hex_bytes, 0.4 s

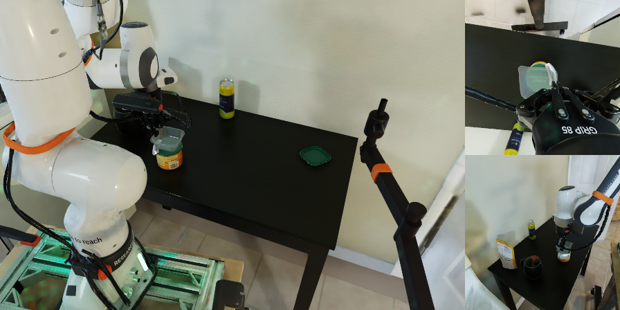R -239 680 873, 1 100 -1, -96 1 28, 7. Camera 792, 1 66 75, 100 -1 0

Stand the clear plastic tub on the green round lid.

821800806800800800FEF
